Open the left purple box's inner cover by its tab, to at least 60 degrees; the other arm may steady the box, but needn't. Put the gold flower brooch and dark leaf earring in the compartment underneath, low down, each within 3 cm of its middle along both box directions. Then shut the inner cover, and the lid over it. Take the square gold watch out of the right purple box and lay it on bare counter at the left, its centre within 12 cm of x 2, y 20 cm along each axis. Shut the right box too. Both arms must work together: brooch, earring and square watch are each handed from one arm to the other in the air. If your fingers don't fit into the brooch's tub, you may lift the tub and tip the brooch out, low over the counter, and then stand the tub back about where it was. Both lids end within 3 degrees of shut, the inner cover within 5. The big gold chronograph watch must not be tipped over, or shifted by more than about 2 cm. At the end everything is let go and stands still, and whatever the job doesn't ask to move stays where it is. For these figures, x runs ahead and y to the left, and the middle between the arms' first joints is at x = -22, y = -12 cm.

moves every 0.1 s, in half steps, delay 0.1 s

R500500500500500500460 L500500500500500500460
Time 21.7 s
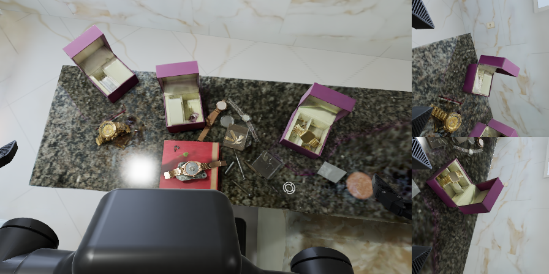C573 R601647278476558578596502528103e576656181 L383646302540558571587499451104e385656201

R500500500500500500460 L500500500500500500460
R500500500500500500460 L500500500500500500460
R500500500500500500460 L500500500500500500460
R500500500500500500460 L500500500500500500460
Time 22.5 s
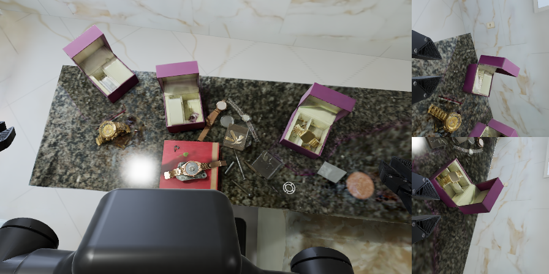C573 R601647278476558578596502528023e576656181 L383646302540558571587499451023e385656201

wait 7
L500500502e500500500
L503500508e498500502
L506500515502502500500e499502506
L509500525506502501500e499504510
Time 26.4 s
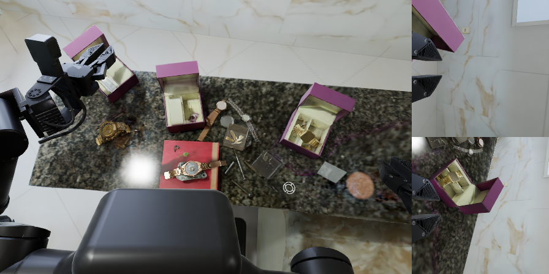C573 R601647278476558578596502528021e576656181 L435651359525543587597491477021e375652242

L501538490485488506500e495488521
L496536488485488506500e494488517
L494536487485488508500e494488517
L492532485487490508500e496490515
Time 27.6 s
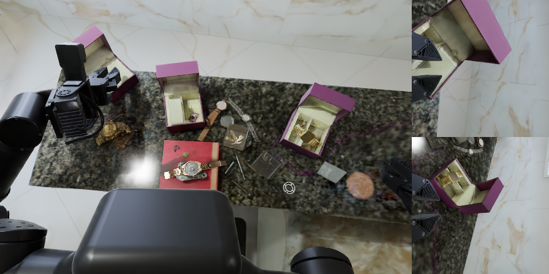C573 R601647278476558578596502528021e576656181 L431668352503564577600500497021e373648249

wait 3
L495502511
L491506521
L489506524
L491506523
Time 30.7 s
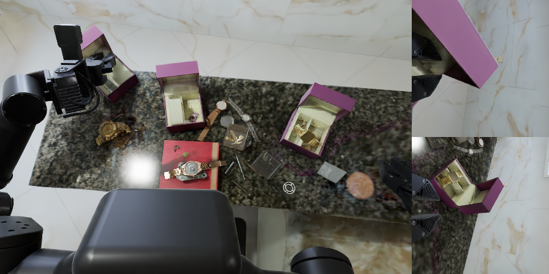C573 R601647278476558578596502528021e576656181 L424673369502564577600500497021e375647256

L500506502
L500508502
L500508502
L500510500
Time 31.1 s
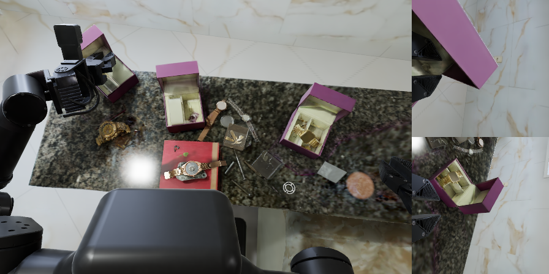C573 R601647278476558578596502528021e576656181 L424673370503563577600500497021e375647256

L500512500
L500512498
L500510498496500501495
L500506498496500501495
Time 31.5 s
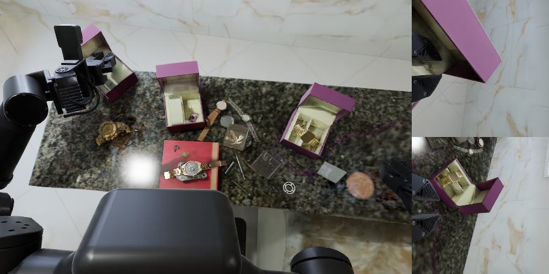C573 R601647278476558578596502528021e576656181 L424674370503563577600500497021e375647256

L502506498498500500495
L502506498500500500495
L502506498498502500495
L502506498498502500495
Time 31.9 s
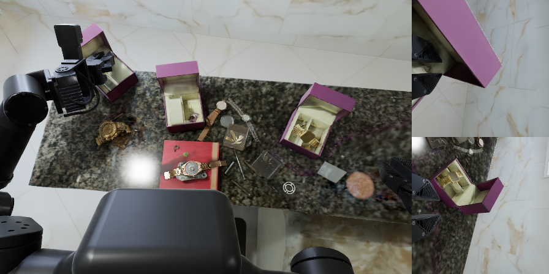C573 R601647278476558578596502528021e576656181 L424674370502564577600500497015e375647256

L500506498498500500495
L500506498498500500495
L498502500500500500495
L498500500500500500495
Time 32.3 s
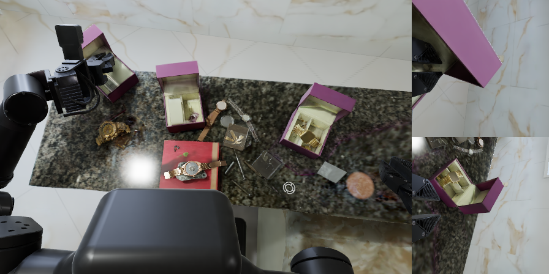C573 R601647278476558578596502528021e576656181 L424675370503564577600500496010e375647256

L496500501500498500495
L496500501500498500495
L498500500500500500495
L498500500500500500509
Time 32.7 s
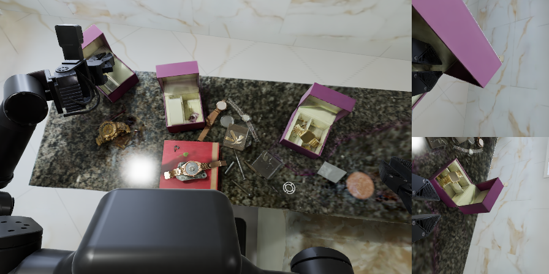C573 R601647278476558578596502528021e576656181 L424675370503564577600500496009e376647256

hold
hold
hold
L500492500505500507500
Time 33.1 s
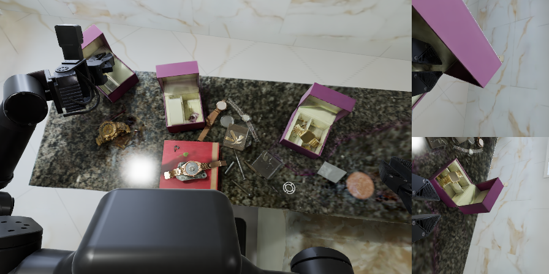C573 R601647278476558578596502528021e576656181 L424675370503564577600500496009e375647256

L500484498512500513500
L509476495516502512500
L511476494516502512500
L513476494514502512500
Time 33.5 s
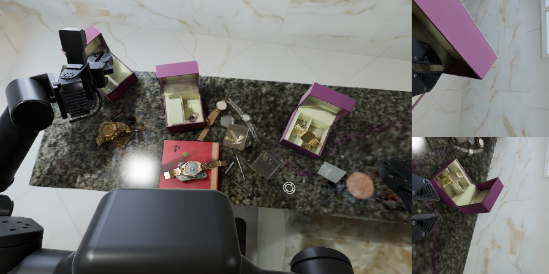C573 R601647278476558578596502528021e576656181 L423672369497558581600509497010e375647255

L513476492514502512500
L515476492514502512500
L515478492514502512500
L515476492515502510500
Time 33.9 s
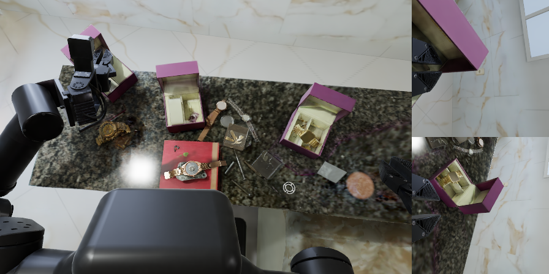C573 R601647278476558578596502528021e576656181 L424668368492549587598519499010e375648253

L517476492515502510500
L517480490514502512500
L519480489514502512500
L519478489514502512500
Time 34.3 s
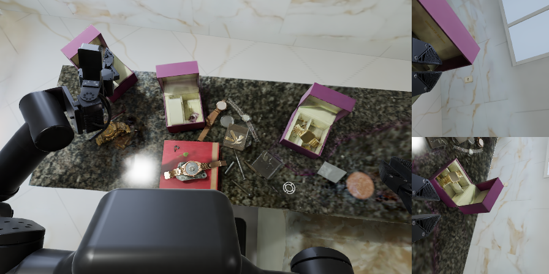C573 R601647278476558578596502528021e576656181 L426664367487539591596528501010e375648252

L518480487514502512500
L520480487514504510500
L520482487514504510500
L520480487516502514500
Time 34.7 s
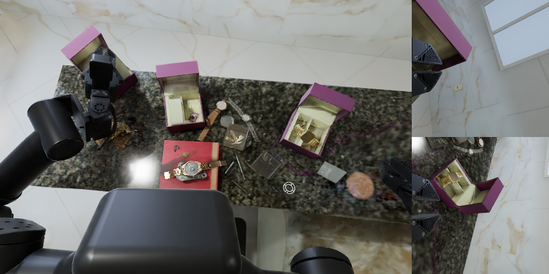C573 R601647278476558578596502528021e576656181 L428661365484528595593537504010e375649251

L522482485518502514500
L524482483518502516500
L526484480521502517500
L522488485516504514500
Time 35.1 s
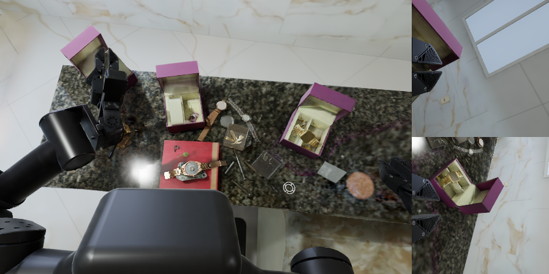C573 R601647278476558578596502528021e576656181 L430657362481513597587548511010e375650250

L519494489509504509500
L513494492507502507500
L513494494507502505500
L511494494506502503500
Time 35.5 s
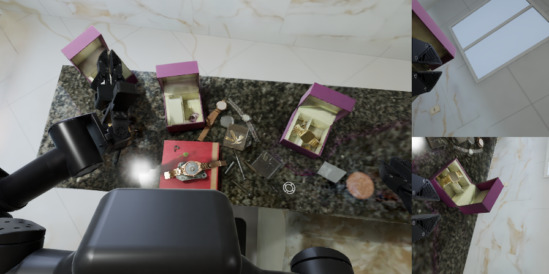C573 R601647278476558578596502528021e576656181 L432656360481504598583554514010e375650250

L511494494505502503500
L510496497505502503500
L510496497
L510496497504502501500
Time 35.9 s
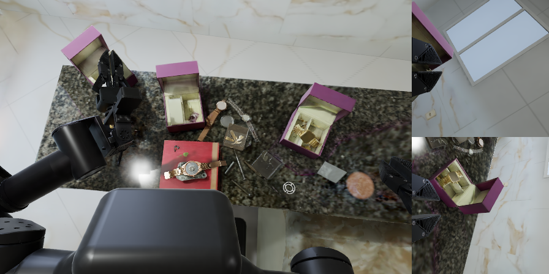C573 R601647278476558578596502528021e576656181 L433655359481499598581556516010e375650250

L512494496505502503500
L510496497505502503500
L510496497
L510496497504502501500
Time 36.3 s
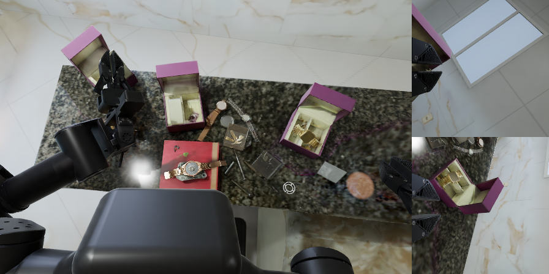C573 R601647278476558578596502528021e576656181 L434655359482496598580558517010e376650250

L512496496505502503500
L510496497
L510496497502502502500
L511496494505502503500e507510495
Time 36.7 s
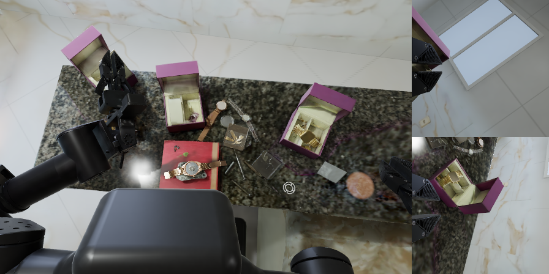C573 R601647278476558578596502528021e576656181 L434654358482493598578560519010e376651250

L510496497505500503500e509512495
L508498497
L506498499
L506498499
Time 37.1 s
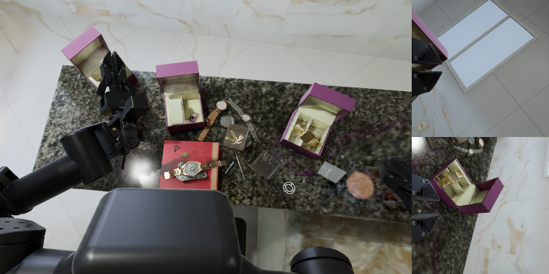C573 R601647278476558578596502528021e576656181 L435654358482490598576561520010e377652249

L506498499
L506498499
L506498499
L506498499
L504498499
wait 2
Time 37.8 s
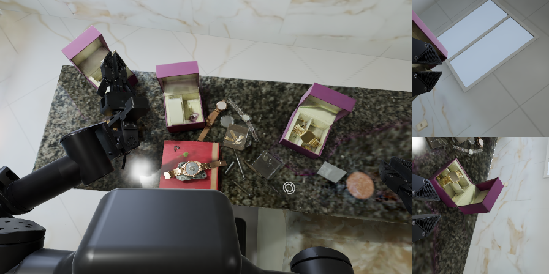C573 R601647278476558578596502528021e576656181 L436654357482490598577561520010e377652249

hold
L500498500500502500514
L500498500500500500512
L496500501500500500509
hold
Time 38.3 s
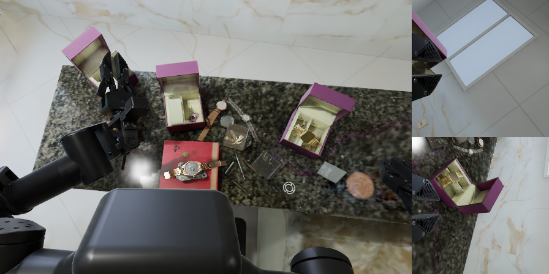C573 R601647278476558578596502528021e576656181 L436654357483491598577560519019e377652249

hold
hold
hold
L503492494
L509482489
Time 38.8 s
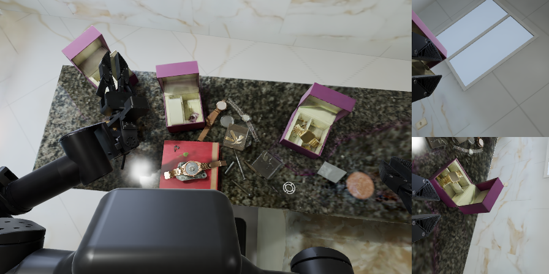C573 R601647278476558578596502528021e576656181 L436654357483491598577560519021e377652249

L514474486
L516472486
L513480490
L506490497
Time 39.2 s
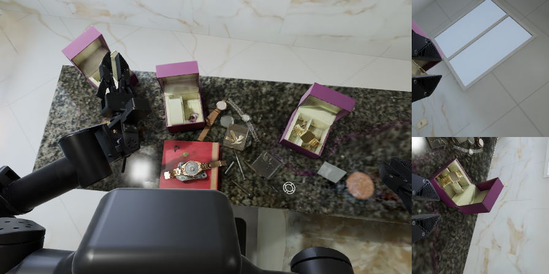C573 R601647278476558578596502528021e576656181 L438650355483491598577561519021e377652249

L502496500
L502496500
L502496500
L502496500
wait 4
R500500502e502500500
R499498506500498498500e506496501
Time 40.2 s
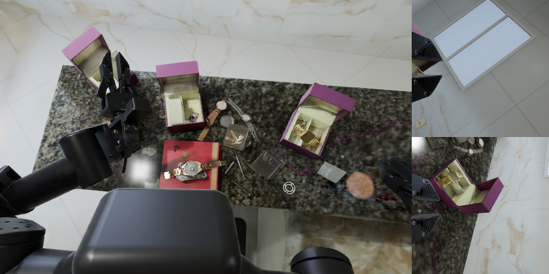C573 R601647278476558578596501528021e576656181 L438649354483491598577560519021e377652250

R494496515500494498500e514492500
R491494523501492496500e520486501
R490494530501490494500e527482502
R486492534501488494500e533478504
